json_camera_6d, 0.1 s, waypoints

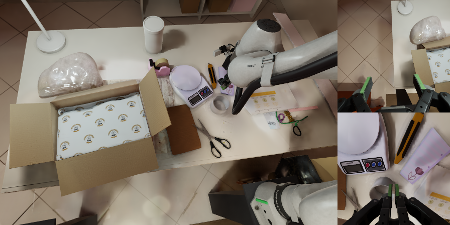R 252 -120 851, -10 38 92, 84 -46 29, 10. L -617 -5 381, -15 -11 98, 98 -12 14, 91. Camera 809, 8 -39 -92
{"right": {"position": [0.252, -0.120, 0.851], "rotation": [-0.528, -0.803, 0.277, 0.843, -0.456, 0.285], "gripper": 0.010}, "left": {"position": [-0.617, -0.005, 0.381], "rotation": [-0.105, -0.987, -0.124, 0.983, -0.122, 0.140], "gripper": 0.091}}

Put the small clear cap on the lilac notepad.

{"right": {"position": [0.264, -0.137, 0.867], "rotation": [-0.534, -0.795, 0.287, 0.841, -0.466, 0.273], "gripper": 0.000}, "left": {"position": [-0.617, -0.005, 0.381], "rotation": [-0.105, -0.987, -0.124, 0.983, -0.122, 0.140], "gripper": 0.091}}
